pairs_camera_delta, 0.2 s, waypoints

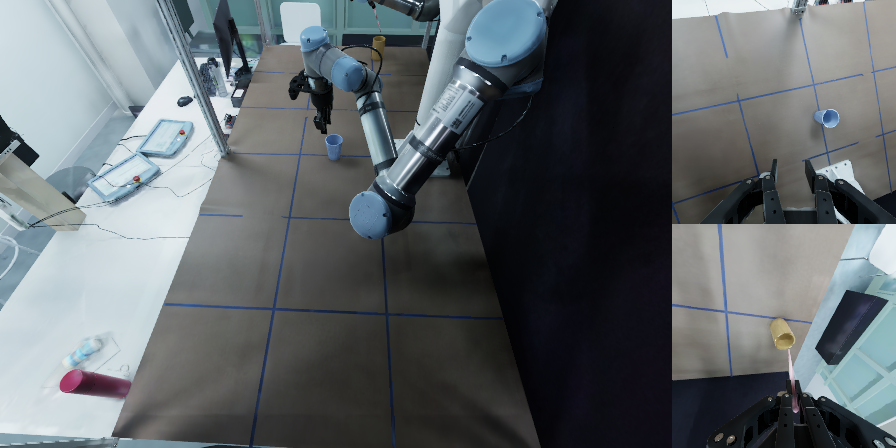R 224 -1315 1734, 51 17 85, -20 -93 31, 8. L -37 -351 1034, 6 45 89, 27 -87 42, 44. Camera 1013, -1 -57 -82

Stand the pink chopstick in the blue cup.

R: position x=-30 y=+12 z=-5 rotation rx=-0.1 ry=+0.1 rz=+0.1 grip=-8 | L: position x=+0 y=+0 z=+0 rotation rx=-0.1 ry=+0.0 rz=+0.0 grip=+1
